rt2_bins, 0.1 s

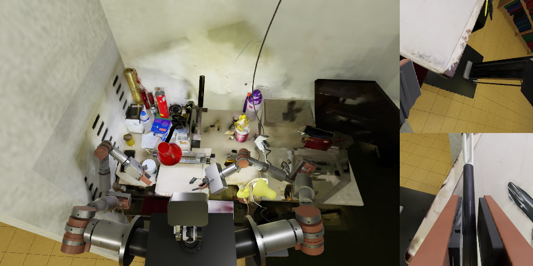R 298 -27 163, -17 73 -66, 97 25 3, 9. L 317 263 210, -36 -66 -66, -69 -28 67, 72. Camera -181 -47 1373, 57 2 -82, 1 -100 -2

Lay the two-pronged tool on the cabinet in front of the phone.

0 123 146 134 132 107 144 255 128 128 128 128 128 128 0
